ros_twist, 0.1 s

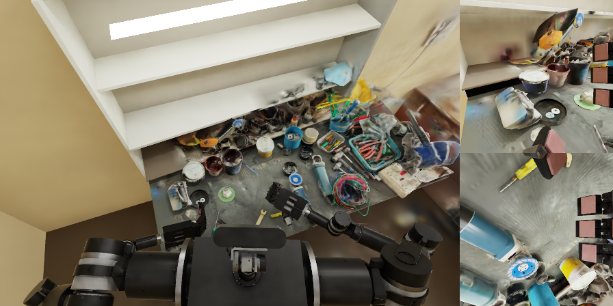R 430 -201 138, -8 67 -73, 98 18 5, 65, tips -27 91 161, -19 156 182, -24 180 158, -21 200 131. L 309 292 185, 16 -28 -95, -77 57 -29, 86, tips -28 -95 161, 1 -187 192, -7 -209 166, -7 -227 136. Camera -111 25 1467, 55 4 -84, 3 -100 -2

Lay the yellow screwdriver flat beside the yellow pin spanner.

finished: true
